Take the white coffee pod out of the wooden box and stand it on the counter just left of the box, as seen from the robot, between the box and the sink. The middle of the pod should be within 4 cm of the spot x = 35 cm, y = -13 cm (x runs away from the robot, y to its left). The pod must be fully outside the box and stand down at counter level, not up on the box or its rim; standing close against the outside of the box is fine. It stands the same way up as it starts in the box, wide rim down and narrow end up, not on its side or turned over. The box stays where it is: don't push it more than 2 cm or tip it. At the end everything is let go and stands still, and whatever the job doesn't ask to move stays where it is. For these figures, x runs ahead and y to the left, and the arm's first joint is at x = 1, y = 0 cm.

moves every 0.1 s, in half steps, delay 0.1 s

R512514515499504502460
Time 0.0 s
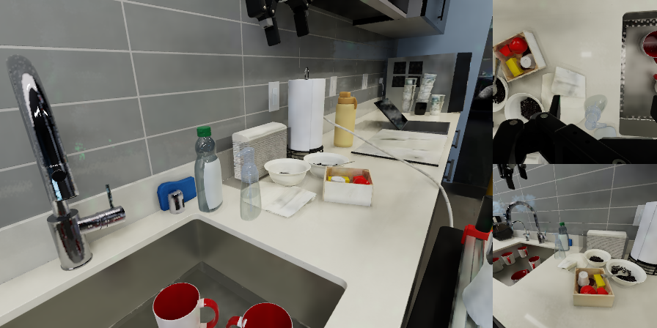C519 R520483371523597507434521427089e605419304

R526530528500510506460
R540546547498512509464
R553554556499514511473
R554552554501512510482
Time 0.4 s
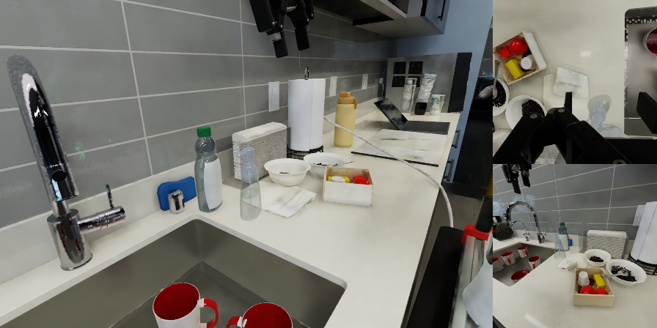C519 R523488375522597506431519430063e606420304

R555554551501510510491
R557554551500510508500
R558556553502508508500
R558558555502508508500
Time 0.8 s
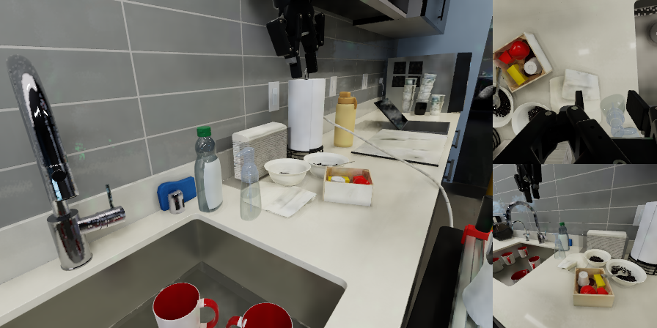C519 R530496383518598503426516435048e607420303

R561560556502508508500
R561560556502508508500
R561560556502508508500
R559562556502508508500
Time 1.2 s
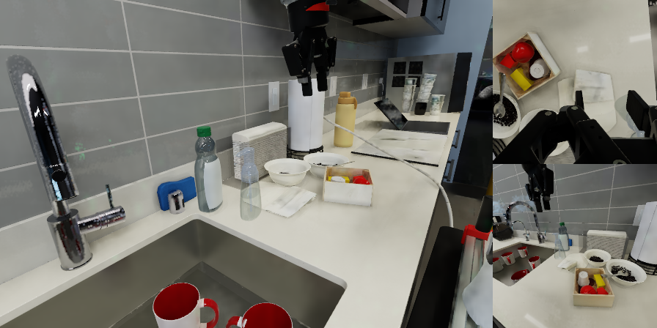C519 R537506392514599501421512439048e608420304

R557562557502508506500
R555566556502508506500
R551568559502508506500
R551570557501508504500
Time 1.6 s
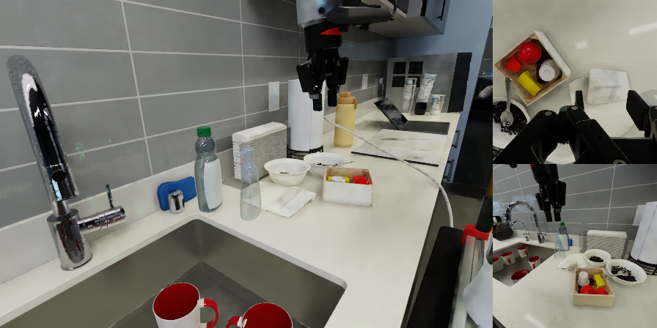C519 R545515399510600501417509444048e607419305

R551572557501508504500
R548574555501506504500
R548576555501506504500
R548580553499508504500
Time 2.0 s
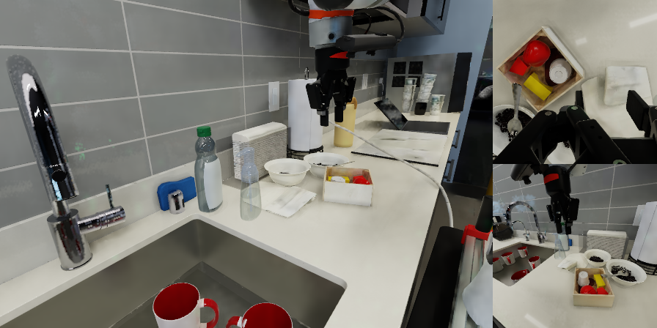C519 R552526407506600501414506449048e605418310

R545582552499508504500
R543582550499508504500
R539586545500508506500
R534588542500508506500
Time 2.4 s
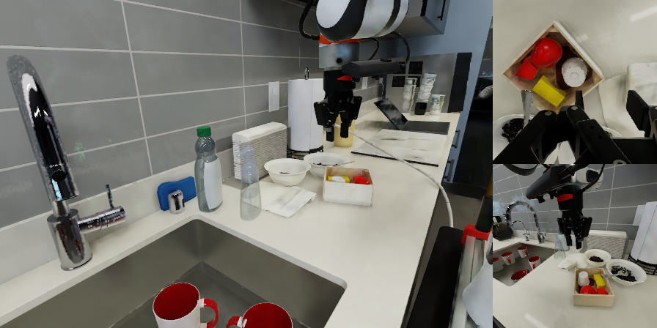C519 R558537414504600500412504453048e601418318

R528586536498508507500
R519564526498506507500
R514556521497504505500
R509548516
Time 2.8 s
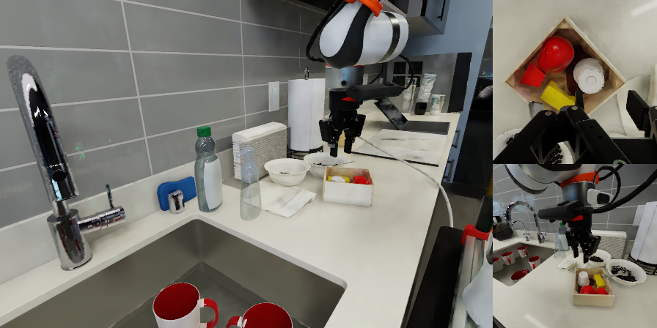C519 R562549418502600500410502457049e596418327

R506544515
R508540512
R508536512
R507526511
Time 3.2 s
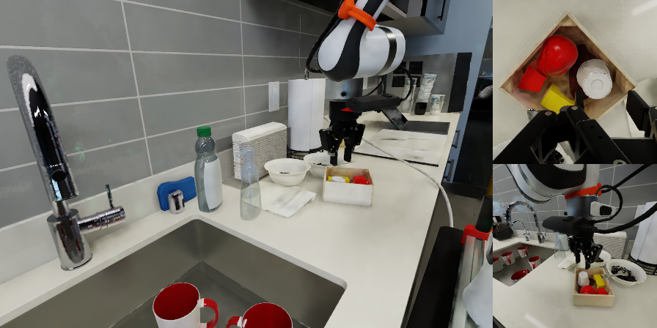C519 R563555419501600500410501457049e593419332

R505522509
R504520507
R504520507
R504520507
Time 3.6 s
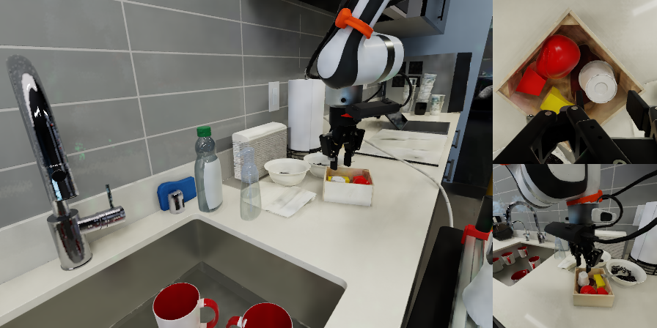C519 R563559420501600499410501457049e591419335

R504518505
R504514505
R504508505
R504504505
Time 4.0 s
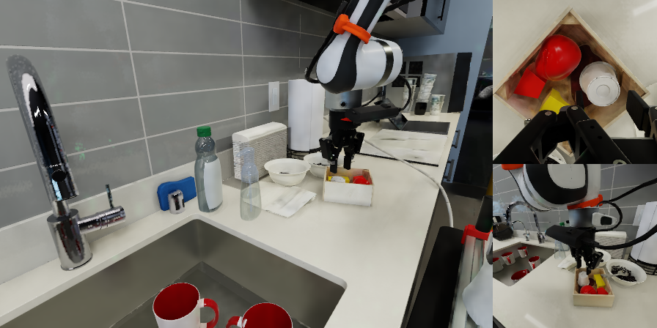C519 R564561420501600499410501457049e590420336

R504502505
R504502505
R504502505
R503502503
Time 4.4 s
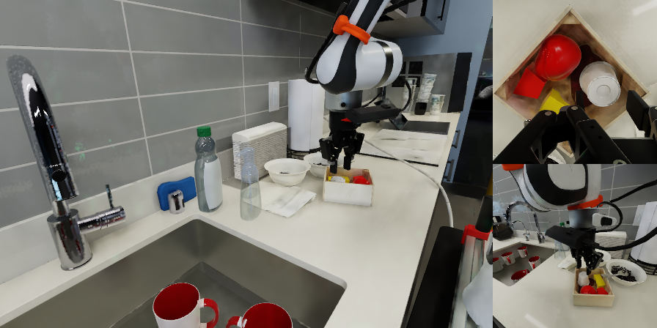C519 R564561420501600499410501457049e590420337

hold
hold
hold
hold
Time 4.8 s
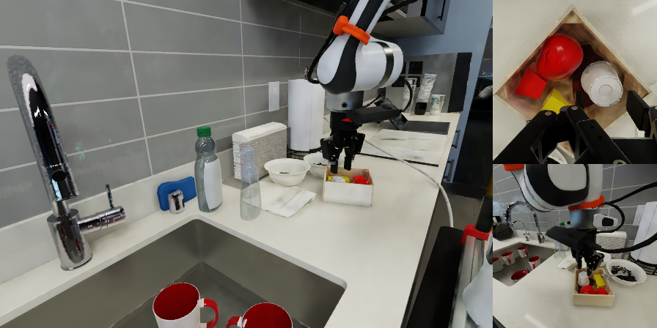C519 R564562421500600499410500457049e590420337

R496510499
R489522499
R491534498
R491542496
R491548496
R488548495
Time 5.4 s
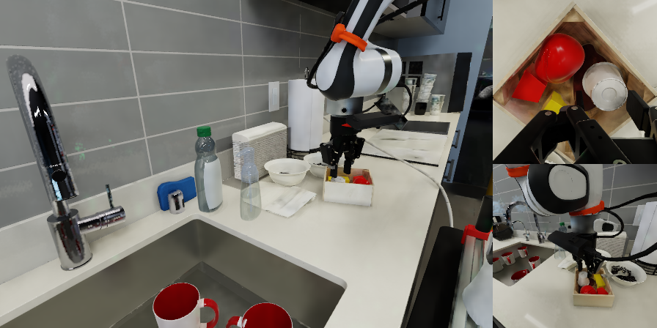C519 R564566421500600500409500458049e588421340

R488540495
R500500500
hold
hold
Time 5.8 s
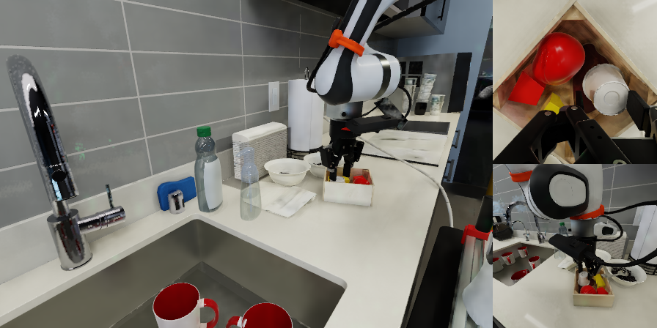C519 R564567421499600500409499458049e587421341

hold
R499492498
R499486498
R496482493
R493478489
R493478489
R493480489
R495482489
R495484489
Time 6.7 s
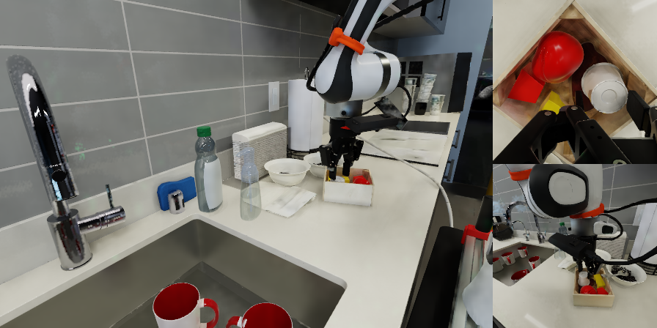C519 R564566421499600500410499457049e588421341

R497486488
R497486488
R497486488
R497486488
R497486488
R495486491
R496490493
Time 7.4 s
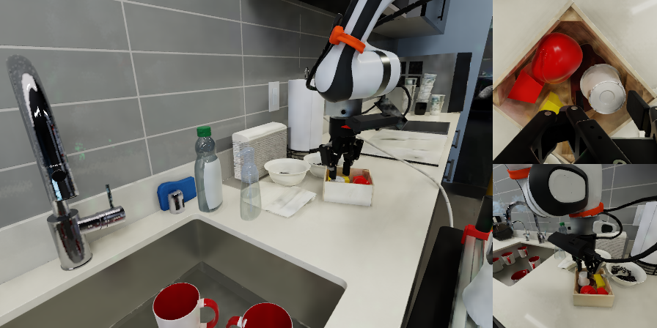C519 R563565421500600499410500457049e588421340

R499494496
hold
hold
R501502498
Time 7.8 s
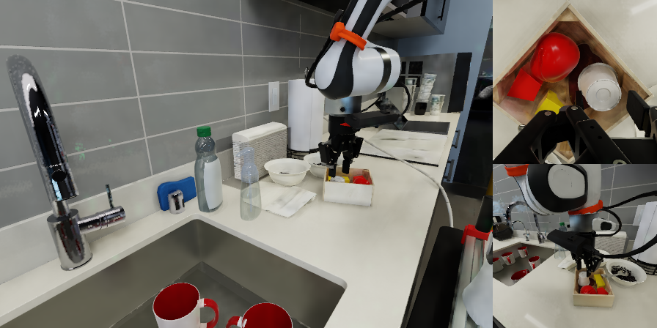C519 R563564420500600499410500457049e589421339

hold
hold
hold
hold
R499508498
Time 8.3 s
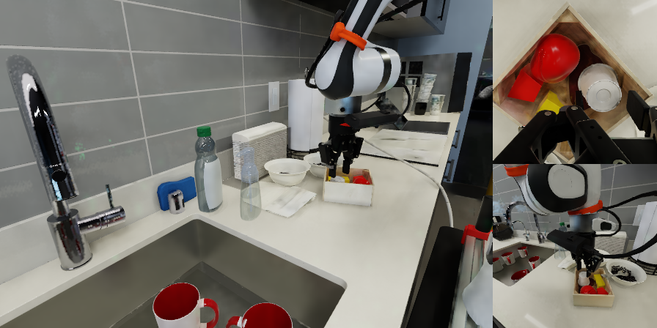C519 R563564420500600499410500457049e589421339

R498512499
R496520501
R497526503
R495532505
R494534508
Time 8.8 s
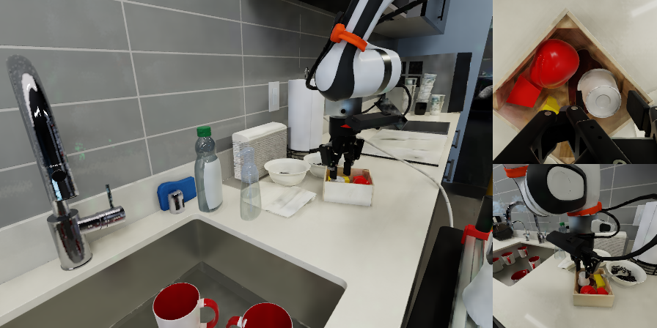C519 R564565419501600498410500457049e588421339

R492532510
R492532510
R491532511
R490530509
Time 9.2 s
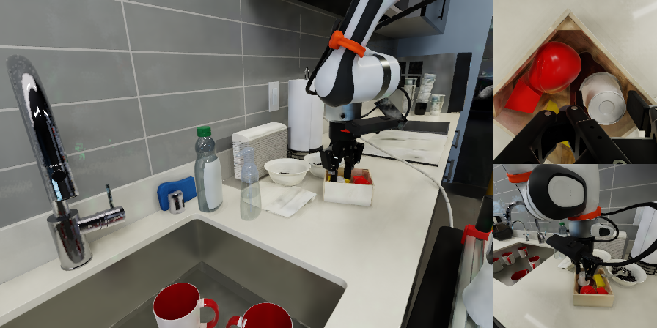C519 R564568419502600498410501457049e587421341

R490528509
R490522509
R490518509
R491514511
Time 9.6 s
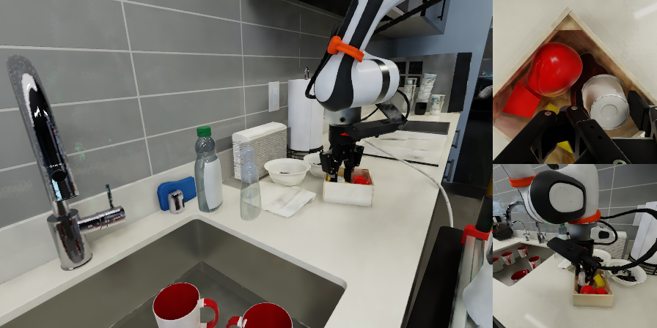C519 R564570419502600498410501457049e586422343

R489512511
R489512511
R489512511
R489512511
R489512511
R492512508
R496510507
